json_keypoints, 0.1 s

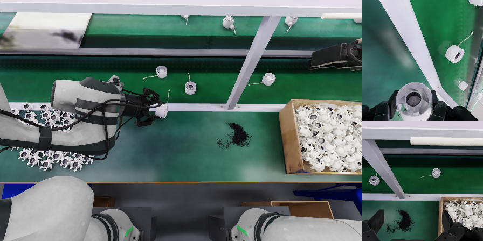R 353 -305 415, 52 -1 -86, -2 -100 -1, 89. L 415 91 94, 25 -68 -69, 78 -28 56, 53. Camera 76 27 720, 43 -2 -90, -1 -100 2
{"right": {"points": [290.6, -303.7, 518.2, 353.7, -250.0, 415.7, 351.3, -359.1, 415.2]}, "left": {"points": [384.9, 172.9, 176.4, 443.6, 81.1, 114.3, 386.8, 101.7, 73.2]}}

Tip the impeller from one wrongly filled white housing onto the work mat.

{"left": {"points": [384.3, 170.6, 180.2, 429.4, 92.0, 99.9, 397.5, 88.4, 92.3]}}
